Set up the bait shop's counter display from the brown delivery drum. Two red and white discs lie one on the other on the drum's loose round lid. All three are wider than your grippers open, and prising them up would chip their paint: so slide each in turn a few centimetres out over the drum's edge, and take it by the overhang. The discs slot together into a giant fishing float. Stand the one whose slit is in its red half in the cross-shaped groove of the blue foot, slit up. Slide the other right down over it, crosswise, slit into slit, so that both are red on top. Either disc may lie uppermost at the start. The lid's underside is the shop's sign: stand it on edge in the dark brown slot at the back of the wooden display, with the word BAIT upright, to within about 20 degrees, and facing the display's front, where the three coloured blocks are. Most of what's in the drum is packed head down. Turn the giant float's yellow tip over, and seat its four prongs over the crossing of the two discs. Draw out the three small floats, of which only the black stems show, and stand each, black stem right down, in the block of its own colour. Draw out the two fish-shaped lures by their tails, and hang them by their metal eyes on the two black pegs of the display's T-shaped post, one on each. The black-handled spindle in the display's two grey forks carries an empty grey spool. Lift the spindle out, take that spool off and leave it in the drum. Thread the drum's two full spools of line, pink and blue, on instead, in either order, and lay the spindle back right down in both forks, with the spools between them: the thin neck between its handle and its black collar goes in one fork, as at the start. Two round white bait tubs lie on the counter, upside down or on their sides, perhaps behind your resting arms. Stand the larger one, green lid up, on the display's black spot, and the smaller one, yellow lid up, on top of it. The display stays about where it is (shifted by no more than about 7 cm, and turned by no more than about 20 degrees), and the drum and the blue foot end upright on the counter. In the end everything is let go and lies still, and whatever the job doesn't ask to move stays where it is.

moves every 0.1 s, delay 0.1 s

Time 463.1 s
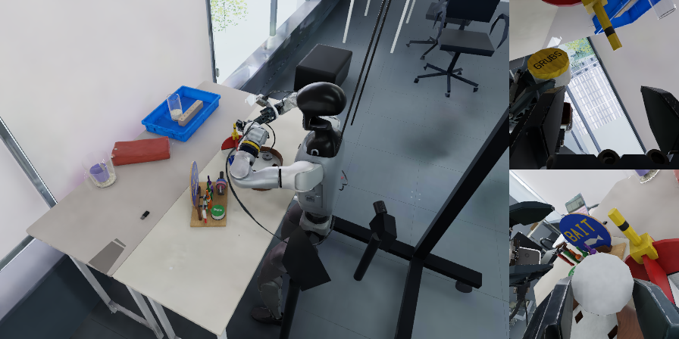C545 R495698511421517441469572562040e570689524 L488689502474538589413451495056e489672421

R488487496493500503490 L507497504501505502500e500489498
R490487496494500503490 L506498503500504501500
R490487496495500504490 L508500503499505499500
R491487497496499504490 L507499503500504500500
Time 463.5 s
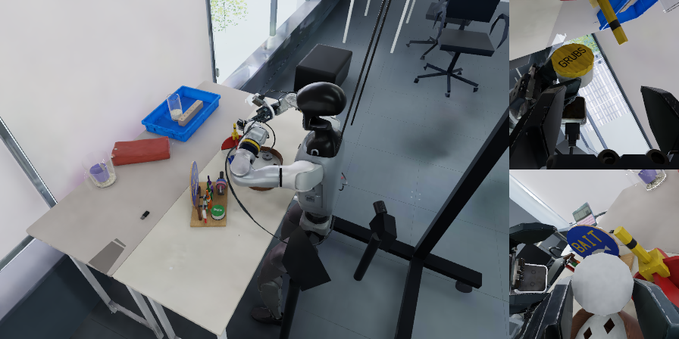C545 R492696510420513441469575558040e566691524 L489689503478538590413451499056e489670421

R491487497496499504490 L506498503500504500500
R491488497496499503490e487507498 L504497503501503501500
R493489497496499503490e489508497 L503497502501502502500
R496491499499500503490 L502496502e500492499
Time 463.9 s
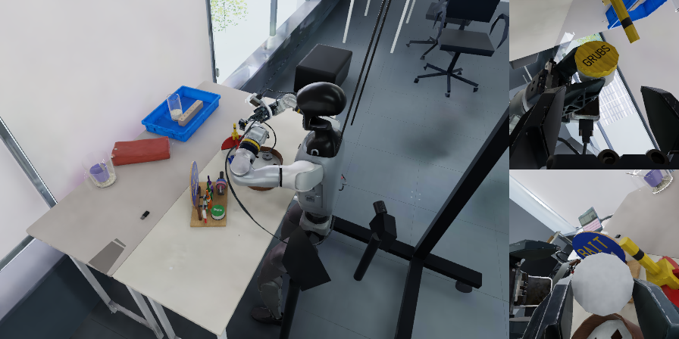C545 R490695508421509440468578554040e564692523 L490689503480538590412452501056e489669421

R498492501 L501497501e500492499
R498491499501500503490 L502498501
R498492499 L503500501
R498493499 L503499501
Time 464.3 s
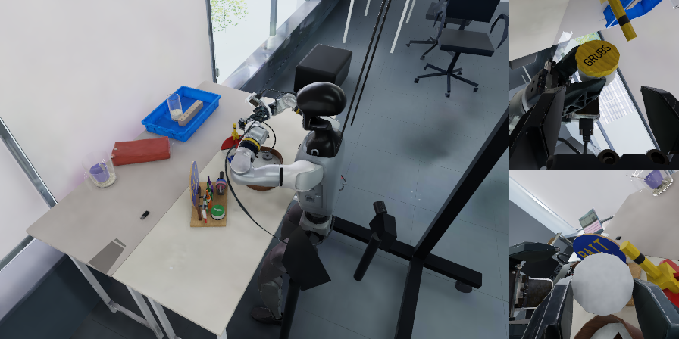C545 R490695509420510441469578555040e563693523 L490689503479538590413451500056e489668420

R498492499 L503498501
R498492499 L502498501
R498492499 L503498501
R498492499 L503498501
R498492499 L503498501
R499493499 L502498501
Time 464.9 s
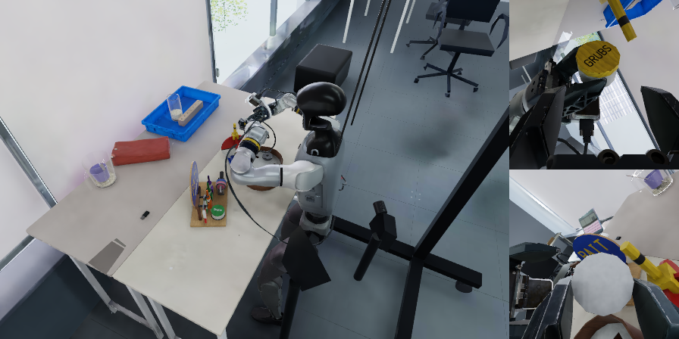C545 R489694509420509440468577555040e563693523 L490689503479538590413451500056e489668420

R499495499 L502498501
R500497500 L502498501
R500497499 L502498501
R500497499 L502498501
R499497500 L502498501
R499498500 L502498501
R500498500 L501498501
L501498501
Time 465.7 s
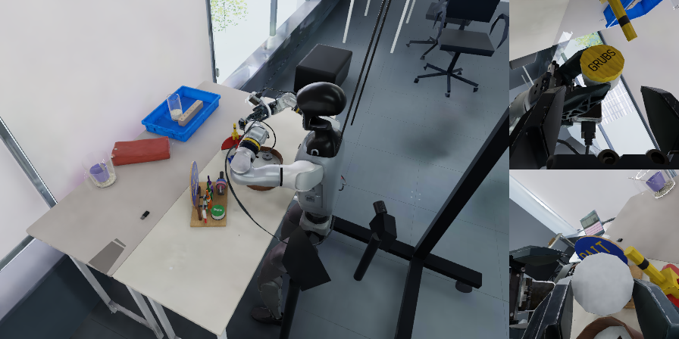C545 R489693509420508440467577555040e563693523 L490689503480538590413451501056e489669421

L501498501
L502498501
L502498501
L502498501
L501498501
L501498501
L499502504502501500500
L498505507504501499500
L496506512504501499500
L494506514
L495504515e501494510
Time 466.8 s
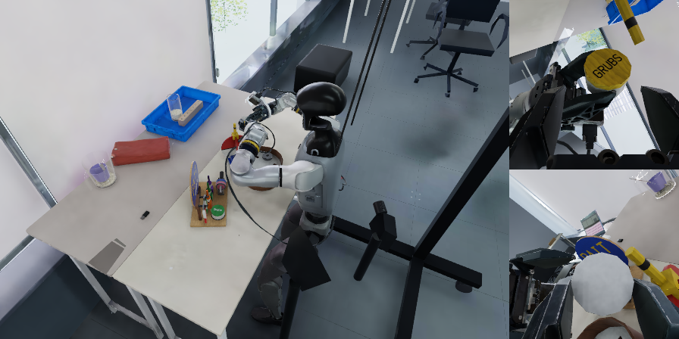C545 R489693509420508440467577555040e563693523 L490691507482535592412453500056e489670422

L495505513e501491509
L496505510
L498504506
L499502506
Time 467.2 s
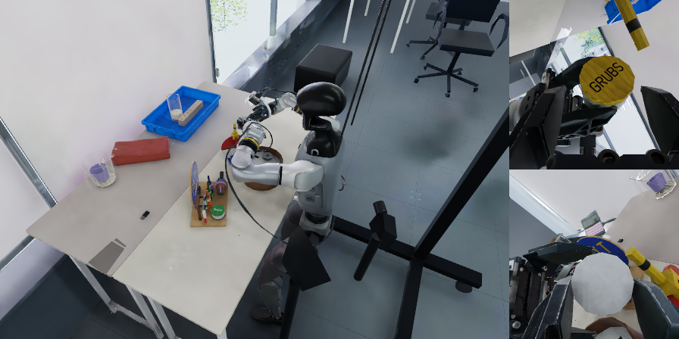C545 R489693509420508440467577555040e563693523 L488693510481535592412453500056e489669425

L499501507
L499501509e502490507
L497500509e502487507
L498501506
